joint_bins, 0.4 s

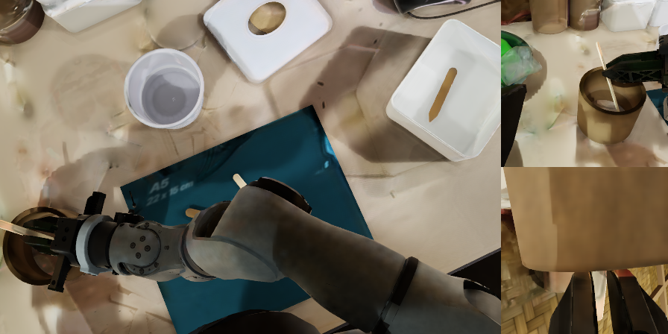R joints -115 18 141 23 -26 45 10, 271 223 94, 48 79 -38, -80 57 16, 7. L joints 11 18 79 -40 -23 50 -82, 156 292 183, 92 -31 -25, -31 -95 4, 82. Camera 139 -50 856, 13 2 -99, -41 -91 -7

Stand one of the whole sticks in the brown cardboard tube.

122 121 119 121 119 126 133 69 128 128 128 128 128 128 128 255
